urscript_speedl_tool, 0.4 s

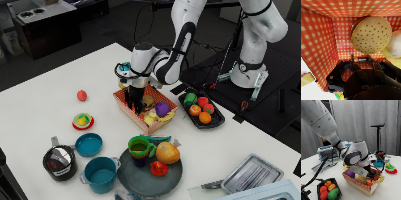R -78 854 846, -16 98 -11, 63 1 -78, 49. Camera 878, 0 67 74, 100 -1 0

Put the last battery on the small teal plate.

speedl(in_tool([0.023, 0.005, -0.095, -0.04, 0.09, 0.01]), a=5)
rq_move(228)
